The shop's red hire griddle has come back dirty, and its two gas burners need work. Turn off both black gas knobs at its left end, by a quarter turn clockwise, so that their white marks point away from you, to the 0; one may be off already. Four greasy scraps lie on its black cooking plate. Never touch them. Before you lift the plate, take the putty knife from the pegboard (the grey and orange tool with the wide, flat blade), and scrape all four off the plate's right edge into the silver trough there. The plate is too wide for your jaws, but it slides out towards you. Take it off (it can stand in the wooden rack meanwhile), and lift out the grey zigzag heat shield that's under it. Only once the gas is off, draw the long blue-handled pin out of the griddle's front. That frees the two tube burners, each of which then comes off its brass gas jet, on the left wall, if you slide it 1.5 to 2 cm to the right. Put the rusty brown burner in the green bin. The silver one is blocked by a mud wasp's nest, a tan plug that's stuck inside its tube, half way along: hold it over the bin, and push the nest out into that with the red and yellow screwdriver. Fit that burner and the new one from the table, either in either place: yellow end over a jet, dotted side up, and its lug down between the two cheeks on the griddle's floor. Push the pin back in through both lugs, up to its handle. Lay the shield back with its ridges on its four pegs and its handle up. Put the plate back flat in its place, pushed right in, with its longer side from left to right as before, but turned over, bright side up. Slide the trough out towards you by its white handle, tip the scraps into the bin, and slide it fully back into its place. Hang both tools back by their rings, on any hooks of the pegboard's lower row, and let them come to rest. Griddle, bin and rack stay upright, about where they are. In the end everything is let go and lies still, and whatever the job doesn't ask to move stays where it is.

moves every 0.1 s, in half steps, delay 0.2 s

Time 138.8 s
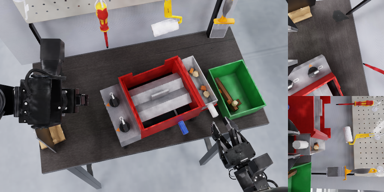C568 R558714315460499591591501541035e609659219 L457682320505592540600495497049e413629234

L438508484493476502500
L438508484493476502500
L438508484493474502500
L438510484493476502500
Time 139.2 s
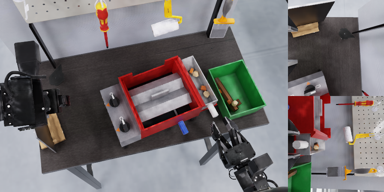C568 R558714315460499591591501540035e609659219 L444683318496593536599497517049e410628229

L464508489496486501500
L471506491498488501500
L471504491498488501500
L470504488496488501500
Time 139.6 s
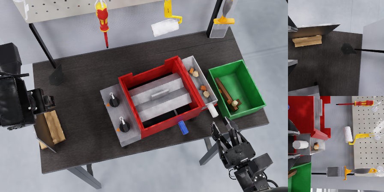C568 R558714315460499591591501540035e609659219 L434684316491594533595499531049e408627226

L473504491496490501500
L479504493498492501500
L481504493498494501500e489486493
L484504492498494501500e489484495
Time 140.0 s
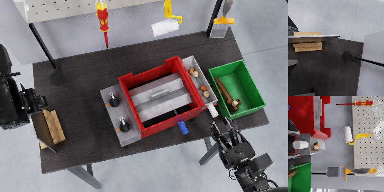C568 R558714315460499591591501540035e609659219 L430684315488594531593500538049e407627224

L481500495500494502500
L483500496500494502500
L491502496
L497502497
